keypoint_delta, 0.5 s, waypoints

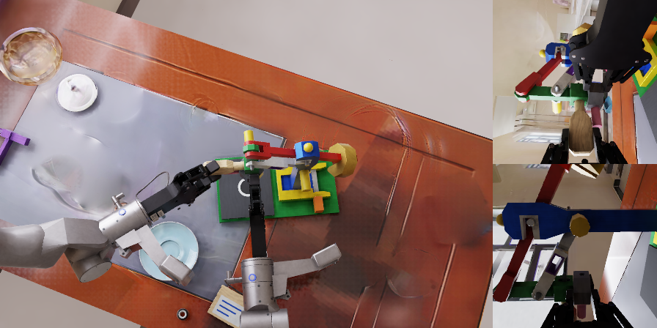R 15 955 273, -7 -1 100, 0 100 1, 22. L -60 933 288, 83 4 55, 3 99 -12, 30. Camera 1093, 0 95 31, 100 0 0

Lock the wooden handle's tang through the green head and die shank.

R500500500500514500500486500 L499475507502523477501559499
